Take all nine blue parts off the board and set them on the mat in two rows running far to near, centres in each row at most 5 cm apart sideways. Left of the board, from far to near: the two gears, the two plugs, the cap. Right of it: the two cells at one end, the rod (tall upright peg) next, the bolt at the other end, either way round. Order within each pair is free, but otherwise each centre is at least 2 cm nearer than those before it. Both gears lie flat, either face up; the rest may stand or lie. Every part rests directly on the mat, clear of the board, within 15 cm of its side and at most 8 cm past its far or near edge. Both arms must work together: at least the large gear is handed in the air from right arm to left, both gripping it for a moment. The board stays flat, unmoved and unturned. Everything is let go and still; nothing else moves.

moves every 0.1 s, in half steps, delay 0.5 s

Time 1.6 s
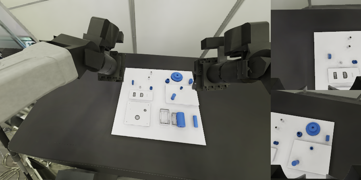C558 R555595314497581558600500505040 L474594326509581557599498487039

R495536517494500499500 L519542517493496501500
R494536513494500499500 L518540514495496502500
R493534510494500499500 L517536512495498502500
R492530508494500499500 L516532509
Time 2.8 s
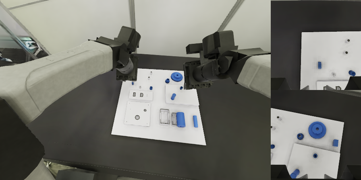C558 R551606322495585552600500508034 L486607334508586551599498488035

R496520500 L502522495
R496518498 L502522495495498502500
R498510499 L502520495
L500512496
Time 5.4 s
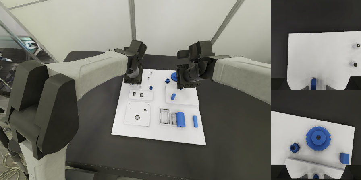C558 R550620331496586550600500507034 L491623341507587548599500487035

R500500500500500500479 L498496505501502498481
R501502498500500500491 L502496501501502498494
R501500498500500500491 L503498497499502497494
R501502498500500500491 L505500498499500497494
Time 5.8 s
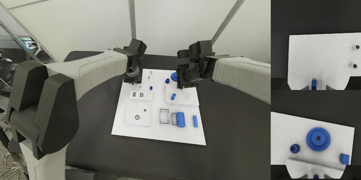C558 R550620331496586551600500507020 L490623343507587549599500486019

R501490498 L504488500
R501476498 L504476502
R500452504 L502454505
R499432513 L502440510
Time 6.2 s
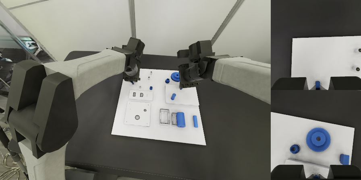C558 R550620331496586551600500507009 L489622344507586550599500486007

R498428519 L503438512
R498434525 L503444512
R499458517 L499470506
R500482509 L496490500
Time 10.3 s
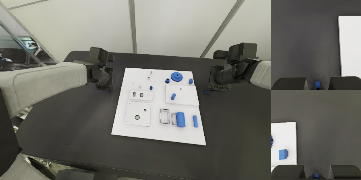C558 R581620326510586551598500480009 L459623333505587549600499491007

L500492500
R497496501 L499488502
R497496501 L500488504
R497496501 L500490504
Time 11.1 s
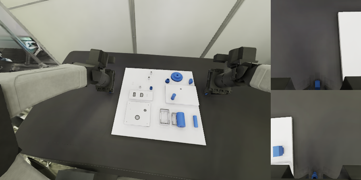C558 R582622324511587549598500479029 L459624332506587549599499489027

R491384490514500498500 L556398503511512496500
R484384486521500496500 L583416515516520494500
R476404481521498496500 L604444513516524494500
R467440461514498498500 L606472508511526496500
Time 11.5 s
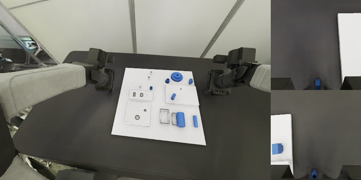C558 R581624320510589544598500479029 L458622329506588547599499489027

R459476440 L604484507508526497500
R459490434 L605488514511526496500
R460488436 L607496515508526497500
R460484438505502502500 L606508508505526498505
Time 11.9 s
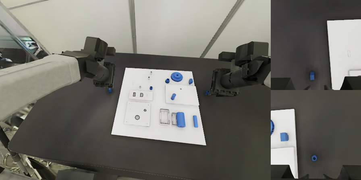C558 R580610316511587548598499479029 L466610330511585551598499482027

R460484438505502502500 L606510508505526498505
R460486438505502502500 L606508508505526498500
R461488439505504502500 L608506508505526498500
R461490439505504502500 L609506507505528498500
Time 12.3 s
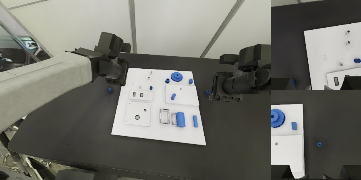C558 R574609305510587547598498482029 L481606330520581555595498469027

R461490439505504504500 L608508504505528498500
R461494439505504504500 L609512505505528498500
R462496442505506504500 L606514508507526499500
R464498447505506502500 L598516506504524500500
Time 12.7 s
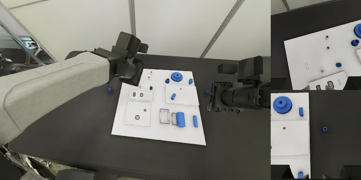C558 R568608294510587548599498484029 L496605331528579554590497457032

R474498460505506502500 L579516504504520502500
R481506478505506502500 L565522507502514501500
R489512491503506503500 L555528509500510500500
R489516495503506503500 L550534511499508502500
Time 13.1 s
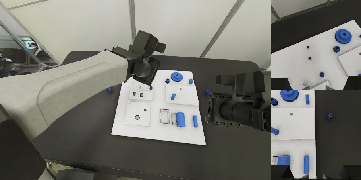C558 R563607285509587548599498485029 L509605332536577553585498447032

R489512500505506504500 L547534508499508502500
R488510501505504504500 L544530504499508502500
R491508500503504503500 L542526503500508500500
R490508502 L541522505500508500500
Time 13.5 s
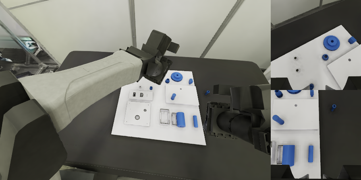C558 R559609278509587548599498485029 L519605334541574553580498440032

R490508502 L541524505500508500500
R491510500 L542526503499508502500
R492508499 L538528499499506502500
R493506501 L532526497499506502500
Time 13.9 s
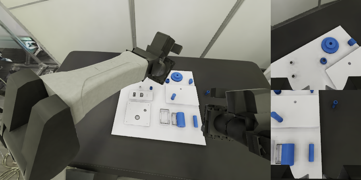C558 R558611278509587548599499484029 L522608335542574552579499438032

R493502501 L527524494
R493502501 L524522495
R493502501 L524522495
R493502501 L524522495
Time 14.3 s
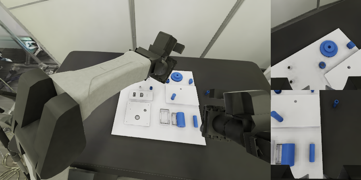C558 R558612277509587549599499484029 L525608337543574552578499437032

R495502502 L520520494
L512512497
L504502500
L500496504
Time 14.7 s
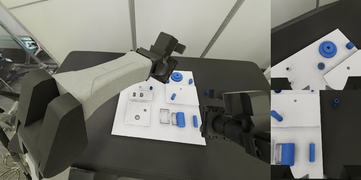C558 R557612278509587549599499484029 L525608337544573552577499436032

L498496504
L498496504
hold
hold
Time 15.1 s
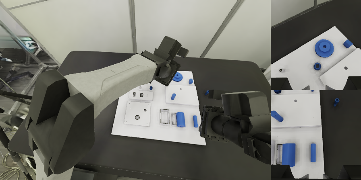C558 R557613278509587549598500483029 L528612336544575550576499435032

hold
R498514525503500499505 L511518516
R493532550503498499505 L525534528
R497552551496498498505 L532550536
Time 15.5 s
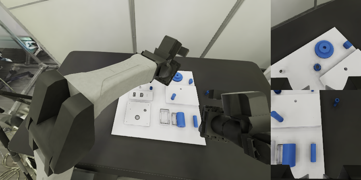C558 R557613278509587549598500482029 L528611336544574550576499435032

R503562538492500499500 L529558533
R507550529494500499500 L524548526
R508544521494500499500 L517534521
R508528508 L509518510
R508518501 L503508503
R507508499 L499506497
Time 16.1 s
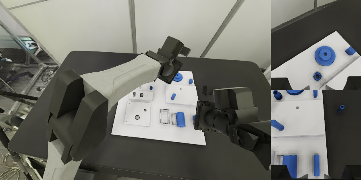C558 R556619287509585552598501483034 L534617342545573551576499435032

R507508499 L497508497
R507506499 L497510497
R507506499 L497510497
R504504500498498499471 L497508497497500503473
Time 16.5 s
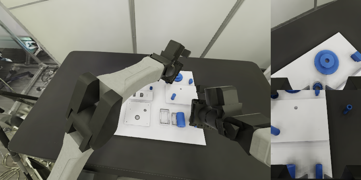C558 R555623290509586551598500482034 L536620345545573551576499435032

R500502500498496499471 L499506497497500501473
R500500500500498500484 L500502500500500500487
R500500500500498500494 L500502500500500500493
R500500500500500500494 L500502500500500500493
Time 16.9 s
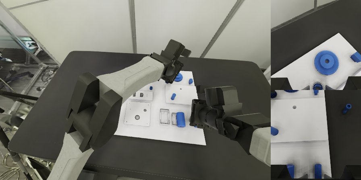C558 R556624290509586550598500482034 L536620345545574551576499435032

R500500500500500500494 L500502500500500500493
R500488504 L500490500
R499478506 L500478500
R501454513 L500456500
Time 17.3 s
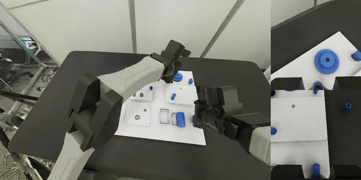C558 R556624290509586550599499483012 L536621345544574550576499435013

R501430527 L503436503
R501420538510500502490 L504430506
R499420541514500502490 L506432507
R499442528512500503490 L505458504
R497456523510500502490 L501482503
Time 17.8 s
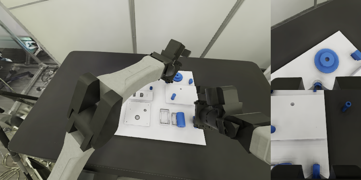C558 R557624287510588546599498483011 L535619344543576549576499435013

R496464518510500502490 L500498500
R495468517510498502490 L499502497
R495470515510498502490
R495470515510500502490
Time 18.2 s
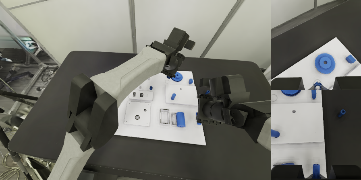C558 R557616291510588546598498483011 L536609345544574551576499435013

R496472514510500502490
R498480510506500501490
R498492504
hold
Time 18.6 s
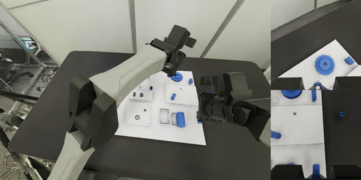C558 R557615291510588546599498483011 L536609345544574550576499435013

hold
hold
R512502499 L470500500500496500490
R522500499 L439500499500490500490
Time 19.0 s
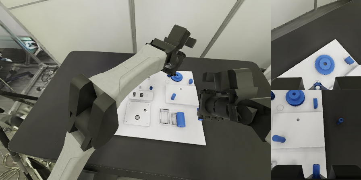C558 R557612293509586550599500483011 L536609345544574550576499435013

R524502500500498500490 L433500494497488501490
R526500501 L417476500501484498490
R529502500501494498490 L407454511507480494490
R535502500501492498490 L396452508507478494490
R526502501501492498490 L422456509504482495490
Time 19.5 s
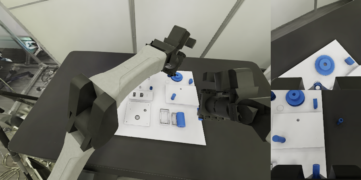C558 R558612293509586550598500482011 L535612344543575550576499435013

R528504501501492498490 L420468504503482497490
R530504502501492498490 L414476501503480497490
R539508502501492498490 L397480496501478498490
R528508501500492500490 L416474502503480497490
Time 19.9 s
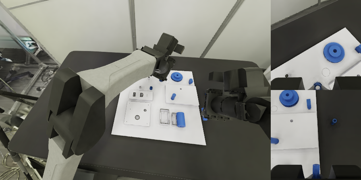C558 R563612293509587549598500482011 L525614343540576551579499439013

R526512501500492500490 L414470506505480498490
R526518501498492499490 L413470503505480498490
R533522499498494499490 L398476498505478498490
R523526497496494500490 L417476500505480498490
